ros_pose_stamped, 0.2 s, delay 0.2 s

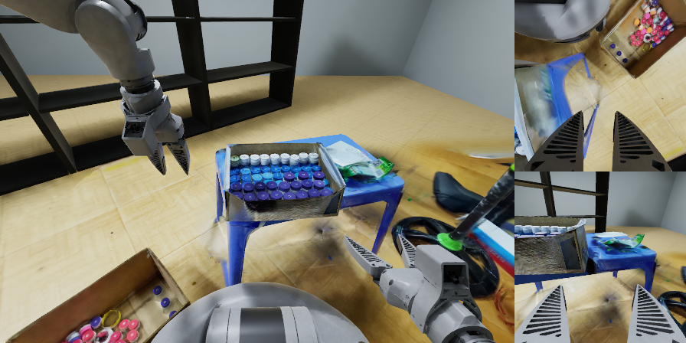R 334 -275 535, 93 -4 -37, -2 -100 4, 118. L 501 230 625, 23 1 -97, -1 100 1, 53. Base. Camera 42 22 970, 79 -3 -61, -2 -100 2
right_pose: {position: {x: 0.3336, y: -0.2748, z: 0.5346}, orientation: {x: 0.829, y: 0.001, z: 0.559, w: 0.023}}
right_gripper: {position: 0.1184}
left_pose: {position: {x: 0.5009, y: 0.2303, z: 0.6246}, orientation: {x: -0.007, y: 0.993, z: 0.004, w: 0.115}}
left_gripper: {position: 0.0531}
base: {forward: 0.0000, left: 0.0000, turn_left: 0.000}

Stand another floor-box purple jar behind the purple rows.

right_pose: {position: {x: 0.3335, y: -0.2748, z: 0.5347}, orientation: {x: 0.828, y: 0.001, z: 0.560, w: 0.023}}
left_pose: {position: {x: 0.4852, y: 0.2681, z: 0.5242}, orientation: {x: 0.002, y: 0.996, z: 0.001, w: 0.094}}
left_gripper: {position: 0.0546}
